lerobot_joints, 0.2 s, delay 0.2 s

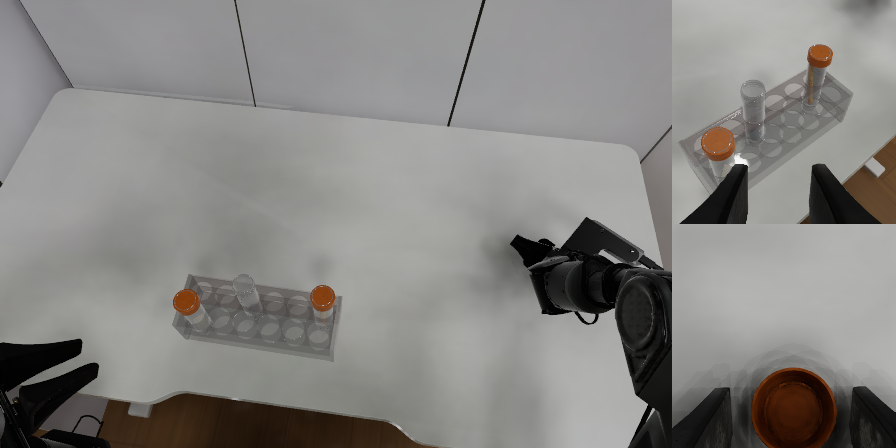R joints 0 116 -47 67 -25 -35, 404 -377 15, 53 -36 -77, -57 -82 -1, 51. L joints -37 7 -28 -1 57 1, 100 218 273, 64 -57 -51, -66 -76 2, 26. Camera 19 -49 749, 49 6 -87, 13 -99 0
{"right_j1.pos": 0.1, "right_j2.pos": 116.2, "right_j3.pos": -46.6, "right_j4.pos": 67.3, "right_j5.pos": -25.5, "right_j6.pos": -35.1, "right_grip.pos": 51, "left_j1.pos": -37.5, "left_j2.pos": 7.1, "left_j3.pos": -28.4, "left_j4.pos": -0.9, "left_j5.pos": 56.9, "left_j6.pos": 1.4, "left_grip.pos": 26}

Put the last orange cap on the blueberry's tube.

{"right_j1.pos": 0.0, "right_j2.pos": 116.2, "right_j3.pos": -46.7, "right_j4.pos": 67.5, "right_j5.pos": -25.5, "right_j6.pos": -35.2, "right_grip.pos": 27, "left_j1.pos": -37.5, "left_j2.pos": 7.1, "left_j3.pos": -28.4, "left_j4.pos": -0.9, "left_j5.pos": 56.9, "left_j6.pos": 1.4, "left_grip.pos": 26}
